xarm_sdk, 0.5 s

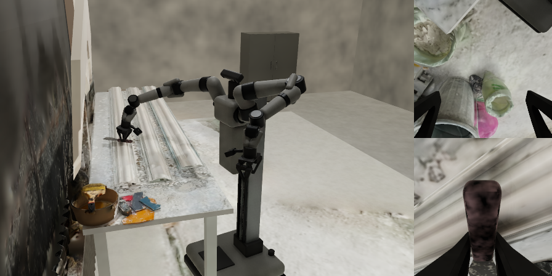R 517 -489 49, 17 -20 -97, 74 68 -1, 23. L 210 439 139, -1 0 -100, -82 -57 1, 89. Base. Camera 1014 1616 826, -43 -84 -34, -89 46 0
right.set_servo_cartesian([517.1, -489.3, 49.3, -179.5, 15.0, 132.6])
right.set_gripper_position(222)
left.set_servo_cartesian([210.0, 438.8, 138.6, 179.5, 0.2, -55.2])
left.set_gripper_position(841)
base.move(0.0, 0.0, 0.0)

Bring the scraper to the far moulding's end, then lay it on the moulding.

right.set_gripper_position(427)
left.set_servo_cartesian([210.0, 438.7, 138.5, 179.5, 0.2, -55.2])
